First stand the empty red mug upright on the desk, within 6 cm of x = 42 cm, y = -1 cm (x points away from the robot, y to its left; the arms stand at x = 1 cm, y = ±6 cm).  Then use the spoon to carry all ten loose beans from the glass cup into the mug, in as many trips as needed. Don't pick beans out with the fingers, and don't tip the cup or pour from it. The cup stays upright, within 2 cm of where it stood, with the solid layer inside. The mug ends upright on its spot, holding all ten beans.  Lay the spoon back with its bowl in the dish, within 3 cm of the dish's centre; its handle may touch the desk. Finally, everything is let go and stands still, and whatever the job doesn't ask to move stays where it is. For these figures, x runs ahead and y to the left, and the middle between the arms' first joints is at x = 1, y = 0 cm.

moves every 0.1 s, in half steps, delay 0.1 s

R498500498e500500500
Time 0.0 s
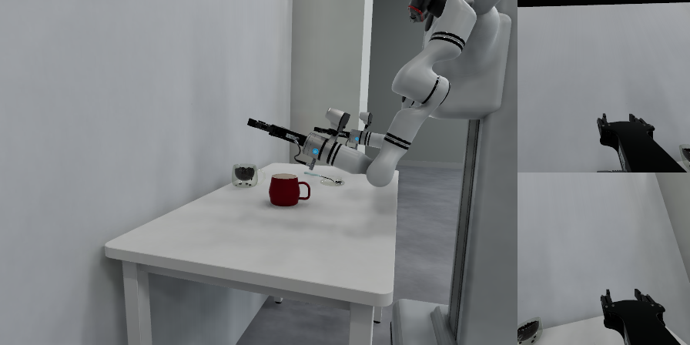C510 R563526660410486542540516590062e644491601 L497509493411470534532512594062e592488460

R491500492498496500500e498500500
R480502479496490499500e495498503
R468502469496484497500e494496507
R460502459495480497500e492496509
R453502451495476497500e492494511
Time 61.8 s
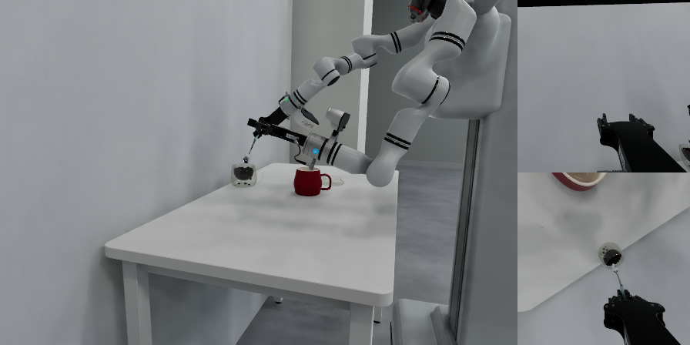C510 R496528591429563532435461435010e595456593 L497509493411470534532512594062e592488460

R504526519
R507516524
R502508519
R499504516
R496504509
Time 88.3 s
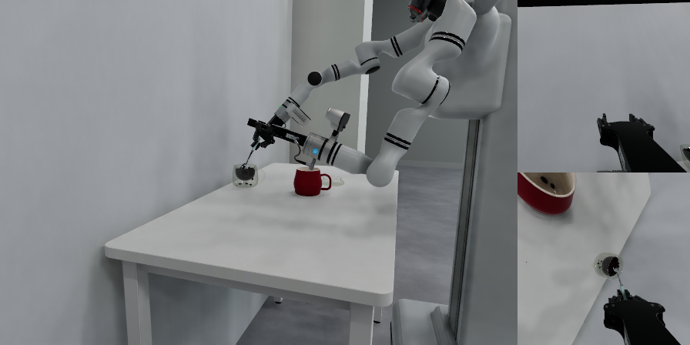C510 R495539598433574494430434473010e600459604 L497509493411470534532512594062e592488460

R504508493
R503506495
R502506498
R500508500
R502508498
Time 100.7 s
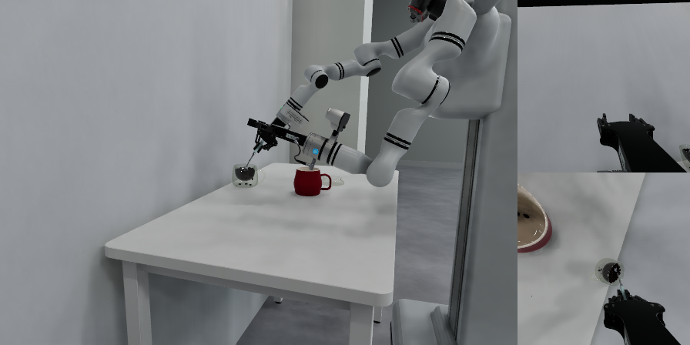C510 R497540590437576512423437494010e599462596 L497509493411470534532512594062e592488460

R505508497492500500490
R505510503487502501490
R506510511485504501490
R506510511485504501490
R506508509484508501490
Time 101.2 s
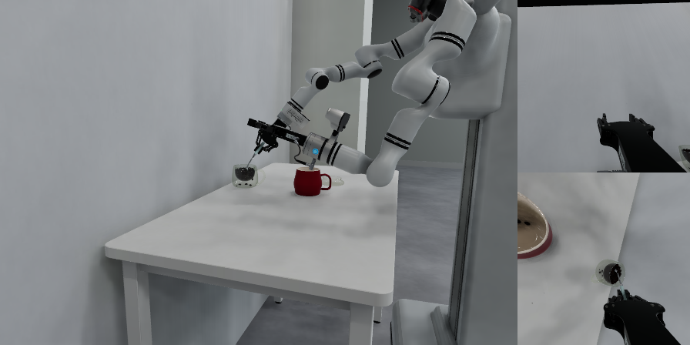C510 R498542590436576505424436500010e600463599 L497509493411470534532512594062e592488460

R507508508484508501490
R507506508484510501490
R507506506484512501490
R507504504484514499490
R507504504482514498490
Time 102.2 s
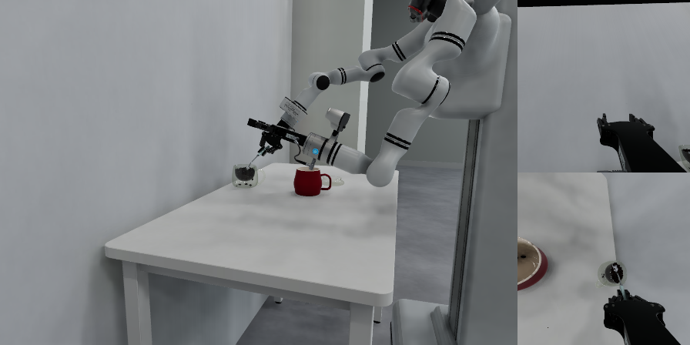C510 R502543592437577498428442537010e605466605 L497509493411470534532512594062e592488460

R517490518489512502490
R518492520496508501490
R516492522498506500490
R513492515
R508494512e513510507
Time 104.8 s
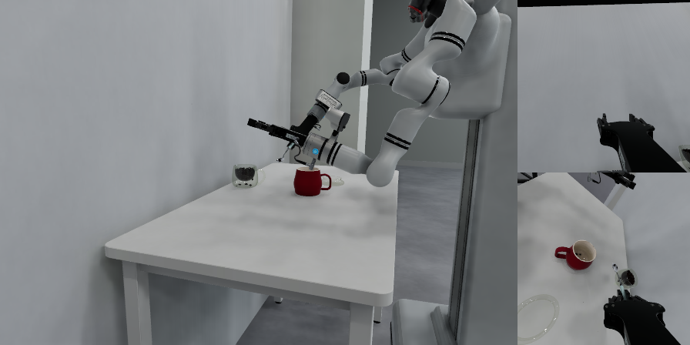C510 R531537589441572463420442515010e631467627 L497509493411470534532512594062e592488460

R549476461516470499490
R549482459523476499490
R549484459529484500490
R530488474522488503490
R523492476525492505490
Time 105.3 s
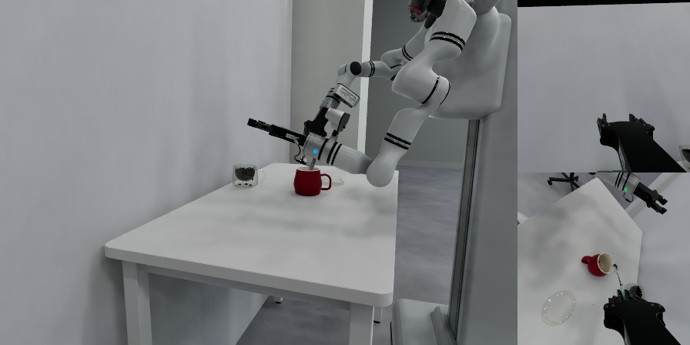C510 R542533579448578466419442491010e632463630 L497509493411470534532512594062e592488460

R531496468534496503490
R524494452538492504490
R507494458540496506490e434532443
R499496457540496506490e423532427
R496498452538496506490
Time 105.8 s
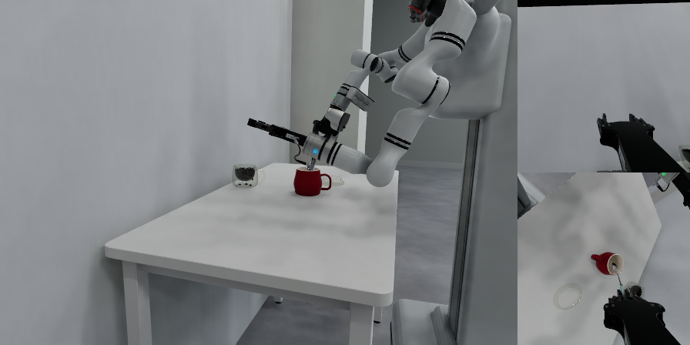C510 R549533573447584492420447472010e622466622 L497509493411470534532512594062e592488460

R494496452536496505490
R497498454534496503490
R497498465522498503490
R498498471518498504490
R500502482520498502490
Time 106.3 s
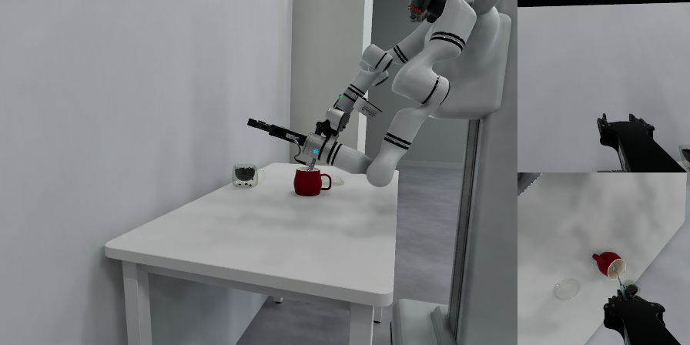C510 R548533565444581517422455457010e606470601 L497509493411470534532512594062e592488460

R501502476518498502490
R500500480516500501490
R500502480518498502490
R500502480522498503490
R502502482518498502490e478482448
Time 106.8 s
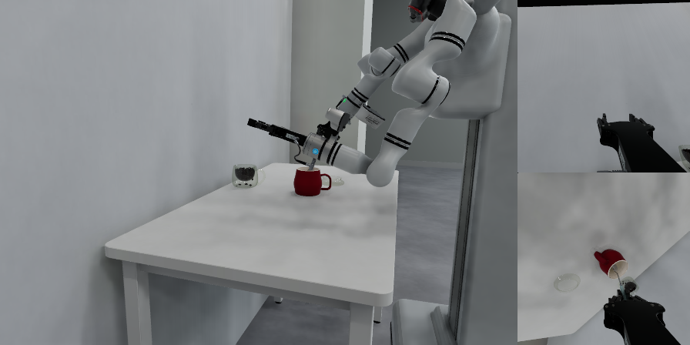C510 R548534561443576531422463449010e602470589 L497509493411470534532512594062e592488460

R501500486512498500490e479478465
R496494497512498500490
R498496498506500501490
hold
hold
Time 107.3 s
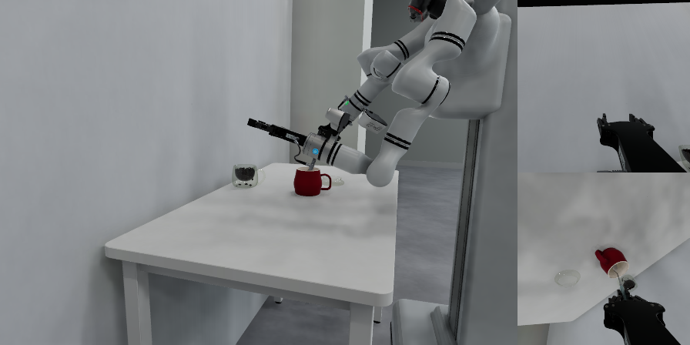C510 R548534560443574536423466446010e598467582 L497509493411470534532512594062e592488460

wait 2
R497486504500496498490
R492470509503492496490
R476452517505484497490
R465442519505476495490
R450448526507474495490e479438553
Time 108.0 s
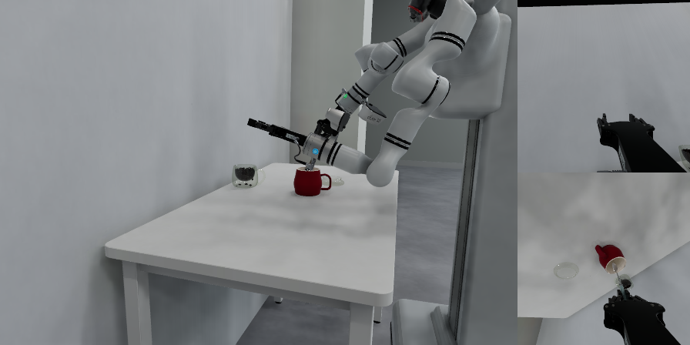C510 R546527561442575532428471438010e597463586 L497509493411470534532512594062e592488460

R439458528507474495490e485438552
R446466525507480497490
R444480525504482499490
R435492525505478497490
R432494531507480497490
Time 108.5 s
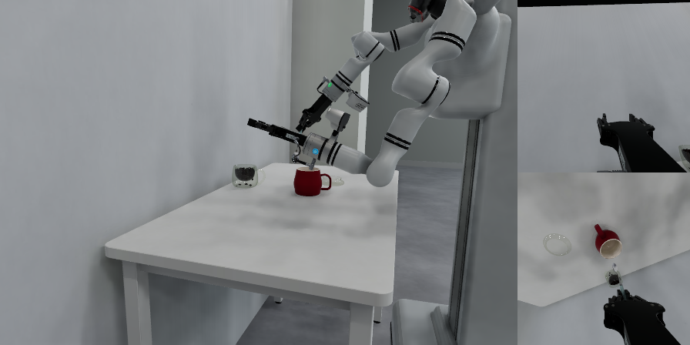C510 R530520567439576522445479419010e594451598 L497509493411470534532512594062e592488460

R435498529507480497490
R433500525507478497490
R435500525507480497490
R435500525507478497490
R434502523507476497490
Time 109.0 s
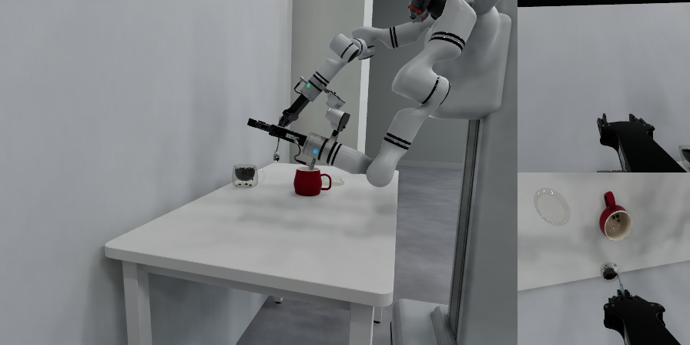C510 R513520573438577514464488408010e595446602 L497509493411470534532512594062e592488460

R438502524505480497490
R439502518507478497490
R433502517506476499490
R442504512504480499490
R447512511504480499490
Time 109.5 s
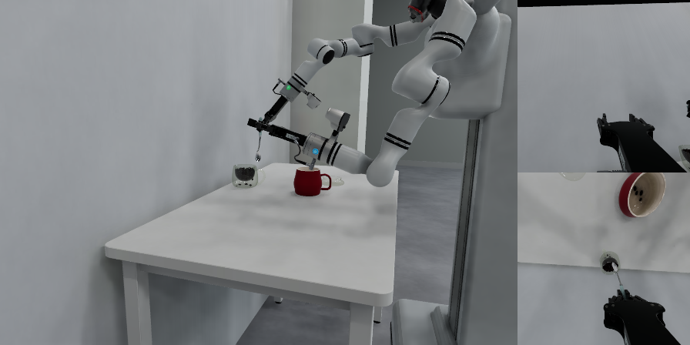C510 R497521580438578507484496401010e593445599 L497509493411470534532512594062e592488460

R445522509506474499490
R461530512504480501490
R480534508501486504490
R493530513501492504490
R501524525
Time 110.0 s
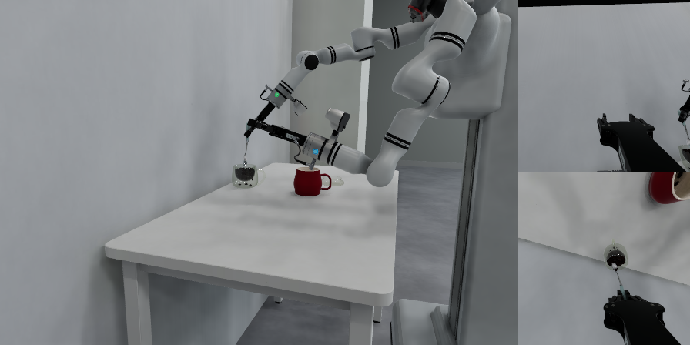C510 R488528584436576501501502400010e592449593 L497509493411470534532512594062e592488460

R503514523500500502490
R504508521
R502502519
R501498515
R505496497498500498490
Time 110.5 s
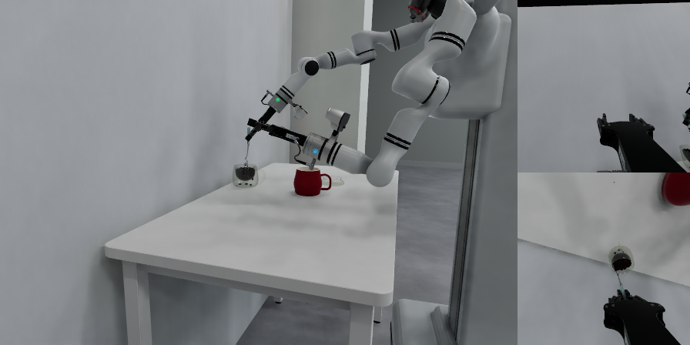C510 R489530589435576501502502400010e594451595 L497509493411470534532512594062e592488460

R509496488499500494490
R514498482
R517500479
R517506495498502500490
R512508509496506499490
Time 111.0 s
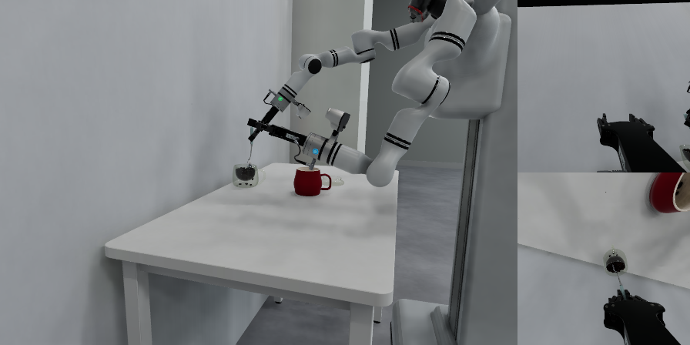C510 R492530584437578500501501400010e594450597 L497509493411470534532512594062e592488460

R507508516490512498490
R505508517484516499490
R502508521478522499490
R503506523474526499490
R506506522474528497490
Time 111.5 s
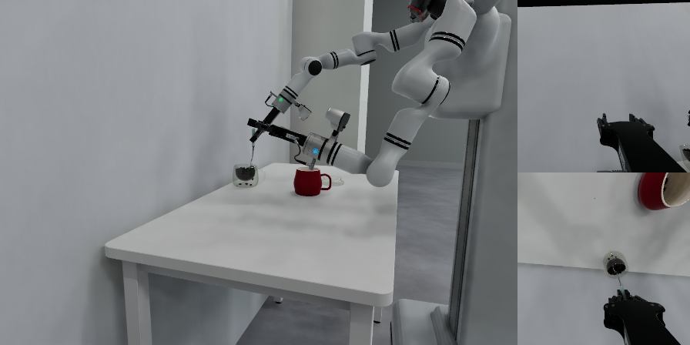C510 R494532588438578497484484402010e595452600 L497509493411470534532512594062e592488460

R506508520474528497490
R507508518476528499490
R507510518476528499490
R507508516478528499490
R507508516478530499490
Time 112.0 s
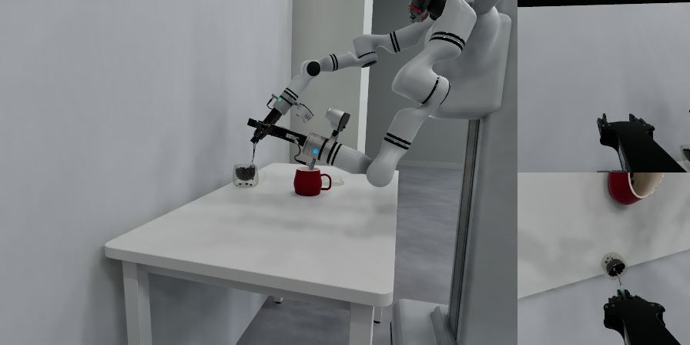C510 R495534592438578496459463417010e597453602 L497509493411470534532512594062e592488460

R508508512480528500490
R508508510480530498490
R509508506482528498490
R510508502482530498490
R510508500486530497490
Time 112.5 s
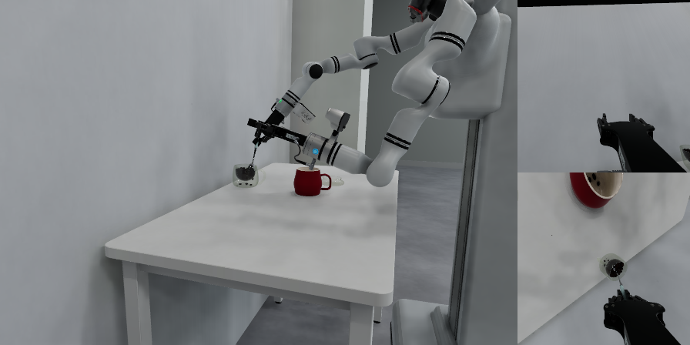C510 R497535594438579498437449441010e598455603 L497509493411470534532512594062e592488460

R511506498488530498490
R510506490490532498490
R509506488492532498490
R510504484496530499490
R510504484496532499490
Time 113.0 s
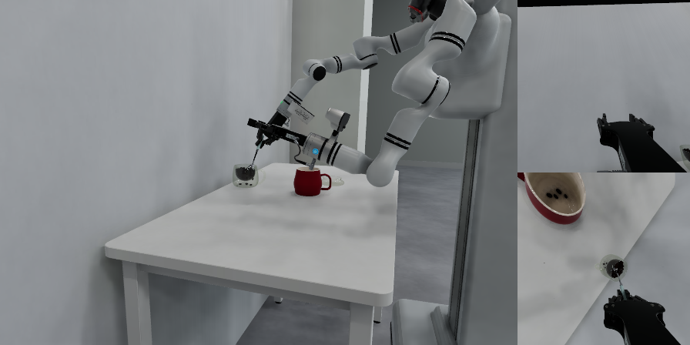C510 R500537593441580511422446470010e597455600 L497509493411470534532512594062e592488460

R510502484496528501490
R509502488496526501490
R505498495498518500490
R500492500500512500490
R498486512500506502490
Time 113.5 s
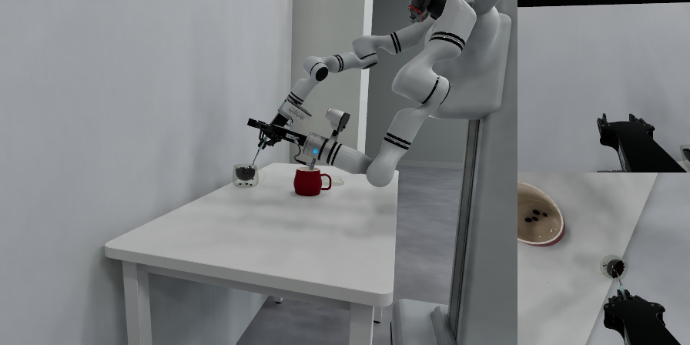C510 R501537592444580521417445490010e596455596 L497509493411470534532512594062e592488460

R498482518497498504490
R501482527497492505490e522508552
R503488533497488505490
R506494532497490504490
R505494526498494502490
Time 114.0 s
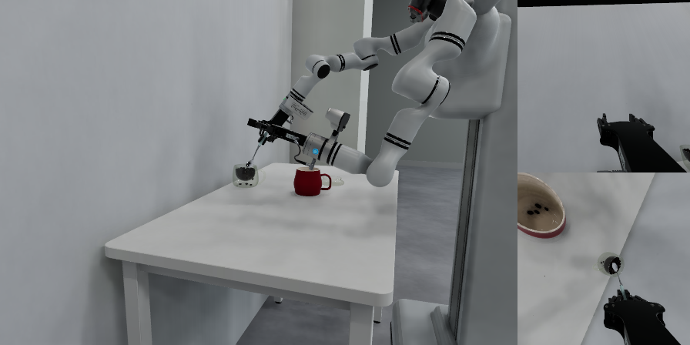C510 R502533596440579514420442484010e599456604 L497509493411470534532512594062e592488460

R501492515497492504490
R501494513495488505490
R502494519494488507490
R504494519495492505490
R502496511497494504490
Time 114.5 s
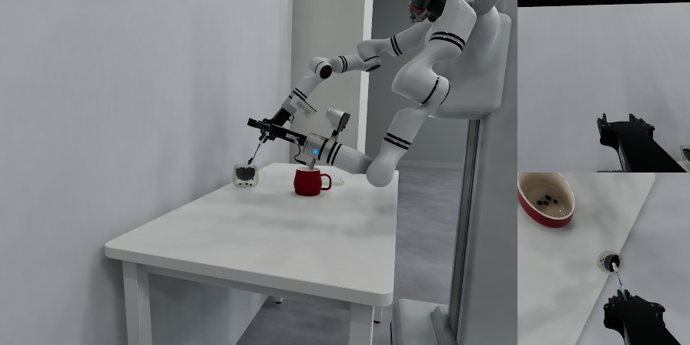C510 R502532599436577506424439478010e603456611 L497509493411470534532512594062e592488460

R498494502497492504490
R498496500498494502490
R497496504
R497498504
R498496502
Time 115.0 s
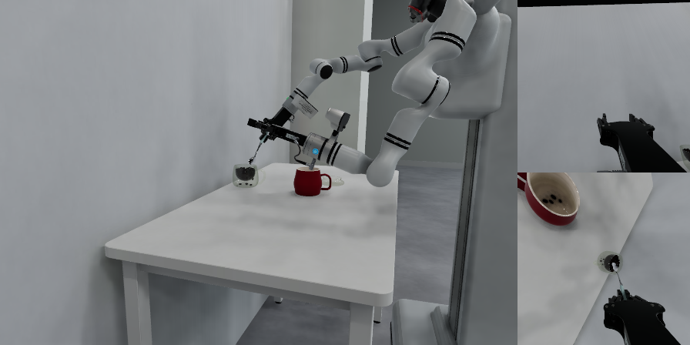C510 R502532599435576503426438476010e605456614 L497509493411470534532512594062e592488460

R498496500
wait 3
R493502503502498502490
R489506506502496502490
R482514508504492501490
R474516507506488501490
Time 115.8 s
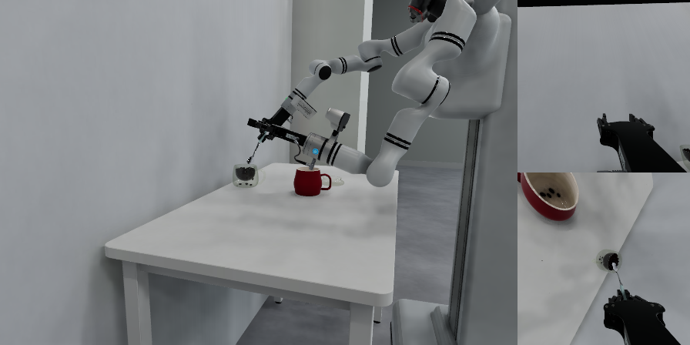C510 R500532601434575502428437472010e604456612 L497509493411470534532512594062e592488460

R472516506506490501490
R472514508504490503490
R476510507502492502490
R484508509
R491506504
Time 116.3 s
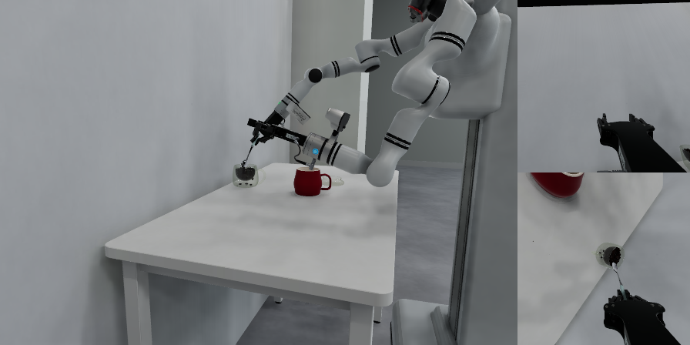C510 R493535605433574500431437463010e600457606 L497509493411470534532512594062e592488460

R497504504500500500490
R503504496
R506504491
R509506488
R511508488
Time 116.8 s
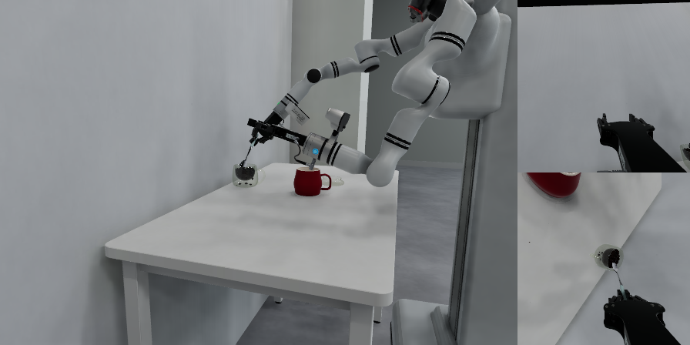C510 R494536604432574500431437464010e600458605 L497509493411470534532512594062e592488460

R511510486
R509510486
R508508481
R507506477
R506506483
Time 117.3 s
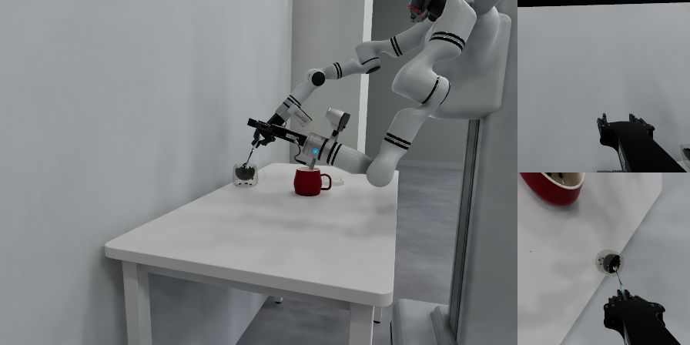C510 R495537599432573500432437464010e601459606 L497509493411470534532512594062e592488460

R506508491498498498490
R502512500492498498490
R498514508488500500490
R500518508486502499490
R502520502486502499490
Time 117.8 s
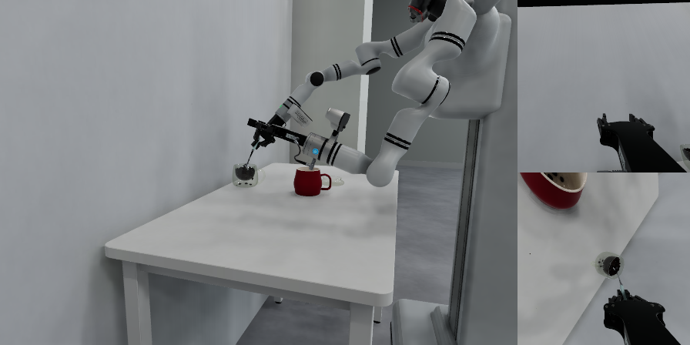C510 R495539599432573494432435466010e601460605 L497509493411470534532512594062e592488460

R503516496490502498490
R504510491
R505506487
R507506487
R511506488
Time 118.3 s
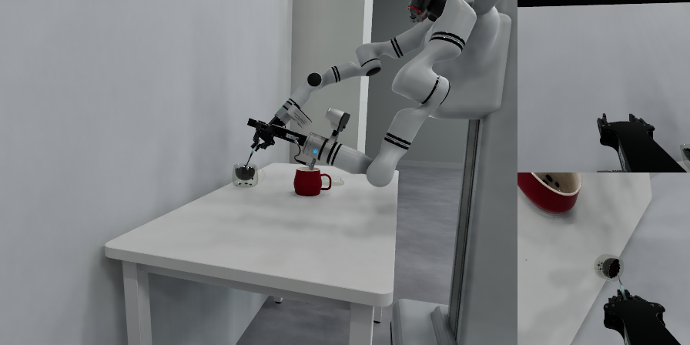C510 R495540597432573491432433470010e601461604 L497509493411470534532512594062e592488460

R512506490
R511508496498500500490
R510508500496502499490
R512510502492508498490
R511510504490508498490
